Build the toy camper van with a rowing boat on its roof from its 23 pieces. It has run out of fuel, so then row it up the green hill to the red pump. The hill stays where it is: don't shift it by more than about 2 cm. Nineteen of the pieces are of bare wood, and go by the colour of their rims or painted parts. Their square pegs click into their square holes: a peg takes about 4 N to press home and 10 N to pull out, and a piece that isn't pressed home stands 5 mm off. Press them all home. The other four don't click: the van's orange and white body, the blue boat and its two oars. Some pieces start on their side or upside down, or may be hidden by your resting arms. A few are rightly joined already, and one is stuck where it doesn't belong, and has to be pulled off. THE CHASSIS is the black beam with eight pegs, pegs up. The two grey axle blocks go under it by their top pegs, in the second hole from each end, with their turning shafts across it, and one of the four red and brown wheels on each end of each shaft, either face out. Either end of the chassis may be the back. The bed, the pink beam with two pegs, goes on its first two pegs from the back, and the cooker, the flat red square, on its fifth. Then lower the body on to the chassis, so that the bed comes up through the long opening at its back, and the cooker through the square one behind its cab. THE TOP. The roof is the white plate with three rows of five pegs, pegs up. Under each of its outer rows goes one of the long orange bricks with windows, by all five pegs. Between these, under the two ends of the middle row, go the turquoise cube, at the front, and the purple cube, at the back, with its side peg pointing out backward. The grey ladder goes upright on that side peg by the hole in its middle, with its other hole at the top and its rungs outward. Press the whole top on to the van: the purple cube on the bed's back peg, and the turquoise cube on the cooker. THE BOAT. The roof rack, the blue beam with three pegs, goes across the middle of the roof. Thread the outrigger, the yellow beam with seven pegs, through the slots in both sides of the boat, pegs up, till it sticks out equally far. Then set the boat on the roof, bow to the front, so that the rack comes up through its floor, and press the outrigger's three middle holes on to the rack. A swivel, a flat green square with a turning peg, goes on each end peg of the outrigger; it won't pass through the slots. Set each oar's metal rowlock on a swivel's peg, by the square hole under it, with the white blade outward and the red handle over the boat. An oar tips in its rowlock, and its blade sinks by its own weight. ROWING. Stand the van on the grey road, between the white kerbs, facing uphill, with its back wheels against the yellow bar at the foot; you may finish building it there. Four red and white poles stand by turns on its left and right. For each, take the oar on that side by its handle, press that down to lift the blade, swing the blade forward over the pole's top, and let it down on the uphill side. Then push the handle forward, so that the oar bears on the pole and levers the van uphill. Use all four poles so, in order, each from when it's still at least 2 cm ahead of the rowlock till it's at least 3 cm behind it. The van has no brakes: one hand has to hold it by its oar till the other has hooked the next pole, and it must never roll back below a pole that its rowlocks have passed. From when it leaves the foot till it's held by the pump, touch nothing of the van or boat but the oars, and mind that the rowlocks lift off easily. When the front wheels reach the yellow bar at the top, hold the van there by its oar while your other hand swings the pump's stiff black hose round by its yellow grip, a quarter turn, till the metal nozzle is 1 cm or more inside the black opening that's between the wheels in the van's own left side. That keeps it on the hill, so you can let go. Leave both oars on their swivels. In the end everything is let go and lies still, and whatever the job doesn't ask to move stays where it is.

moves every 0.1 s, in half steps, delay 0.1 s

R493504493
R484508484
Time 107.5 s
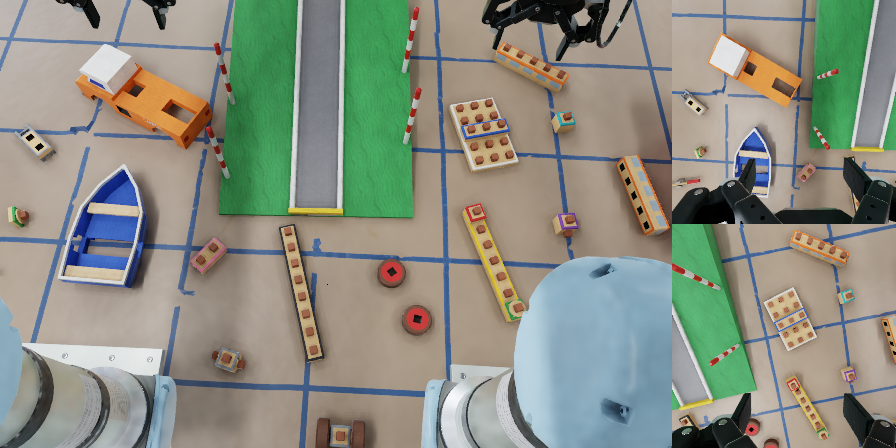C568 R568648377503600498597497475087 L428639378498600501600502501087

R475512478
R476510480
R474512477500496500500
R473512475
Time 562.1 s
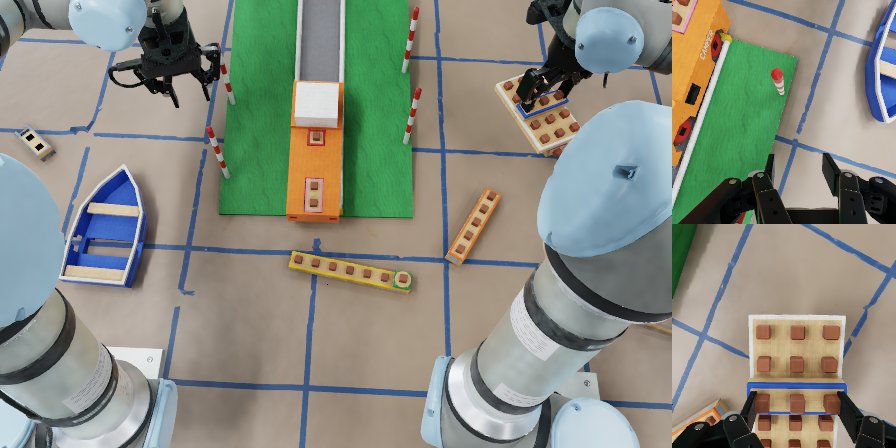C568 R595695389501600496592501539077 L435687384504599488404500473051

R494488463502516499490 L452508504493492497500
R494488463502516499490 L452508504493492497500
R494488463502518499490 L452508504492492498500
R494488463502518499490 L452508504492492498500
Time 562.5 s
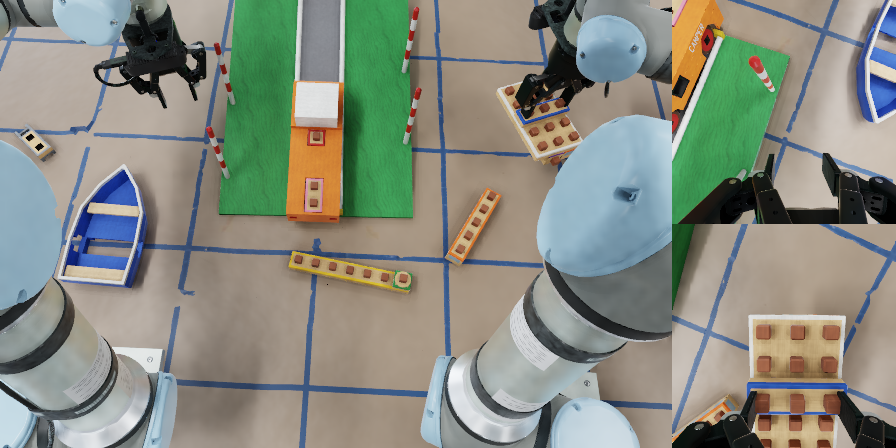C568 R594694385501600496594500533077 L430688384505599485405500469051

R494490463500518500490 L451508503492490498500
R494490463500516500490 L451508503493490497500
R494490463500516500490 L452508504493490497500
R494490463500516500490 L452508504492492496500
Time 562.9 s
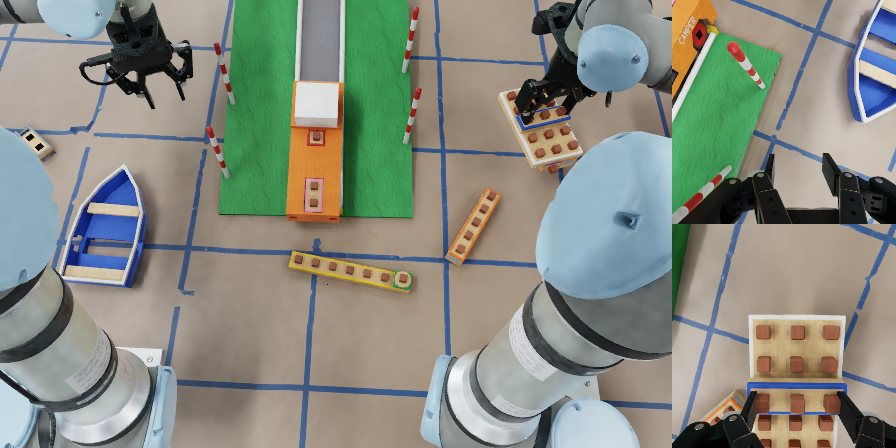C568 R593693380501600496596500526077 L424689385506598482406500466051

R494490463500516500490 L452510504492492496500
R494490463502516499490 L452510504492492496500
R495490462502516499490 L452510504492492496500
R495490462502518499490 L452510504493492497500
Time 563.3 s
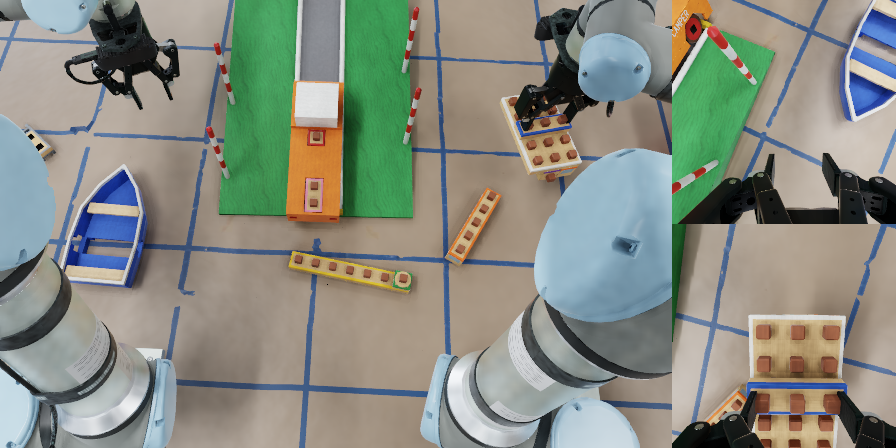C568 R592693376501600496598500520077 L418690385509598480407500463051

R495490462503518501490 L452510504493492497500
R494492463501518502490 L452510504493492497500
R494492463501516502490 L452508504492492496500
R494492463500516500490 L452508504492492496500
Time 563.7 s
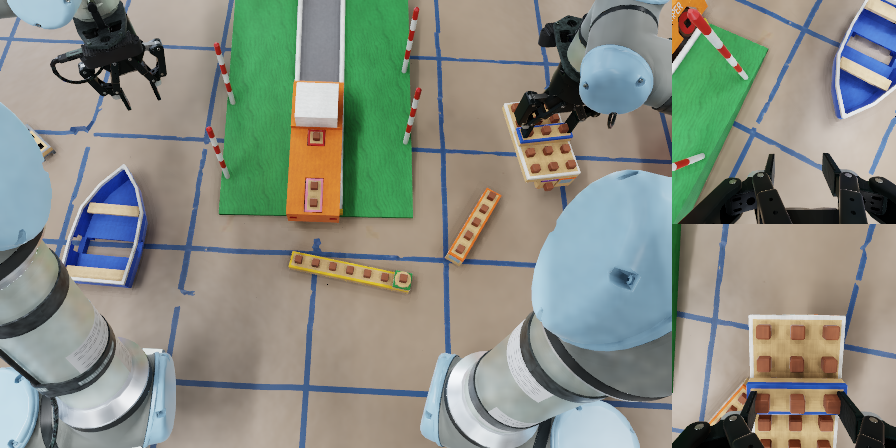C568 R592692371500600496599500513077 L412691386511597477409500459051

R494492463500516500490 L452510504492492496500
R494492463500516500490 L452510504492490496500
R494492463500516500490 L451510503492490496500
R493492461500518500490 L451510503492490496500
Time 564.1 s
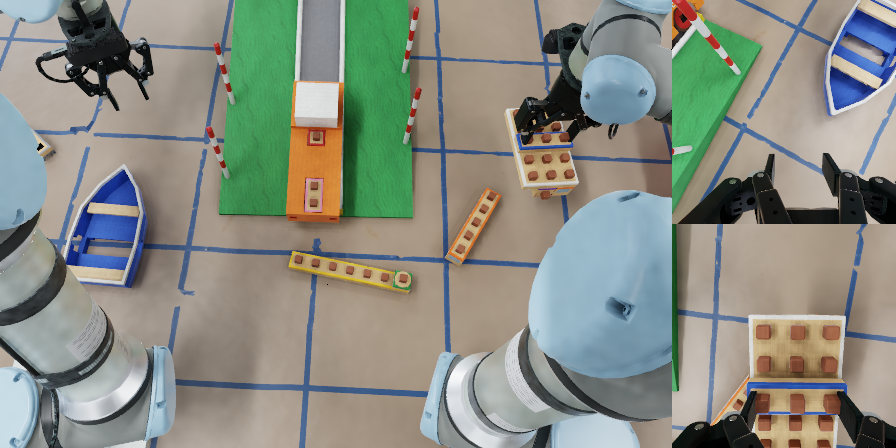C568 R591691367500600496600501506077 L407692386513596475410501456051

R493492461502518499490 L451510503493492497500
R493492461502518499490 L452510504493492497500
R494492463502516499490 L453510503493492497500
R494494463502516499490 L453510503493492497500
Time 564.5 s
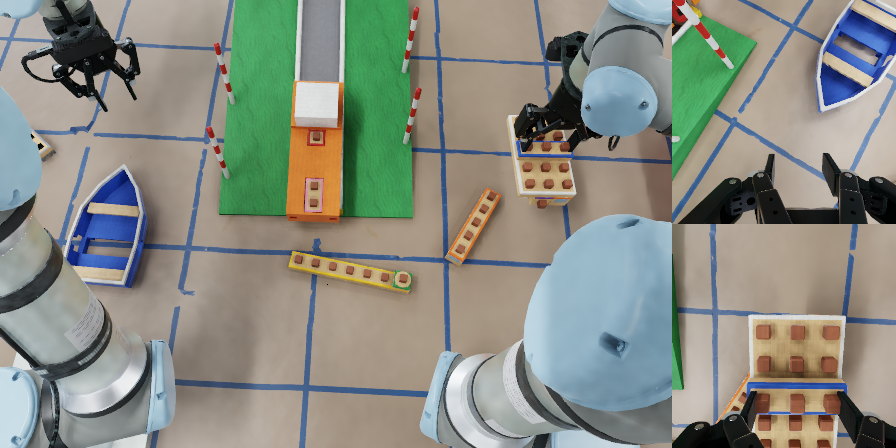C568 R590691362500600496600500499077 L401693386515595472412500453051

R494494463500516500490 L452510504492492496500
R494494463500516500490 L452510504492492496500
R494494463500516500490 L452510504492492496500
R494494460500516500490 L452512504492492496500
